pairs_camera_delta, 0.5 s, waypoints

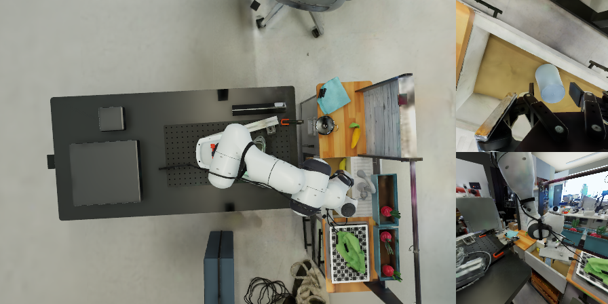R 548 227 2029, 3 -10 99, -51 -86 -7, 56. Camera 2009, -1 3 -100

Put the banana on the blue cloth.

position x=+9 y=-25 z=-80 rotation rx=-4.4 ry=+6.8 rz=-17.9 grip=-18
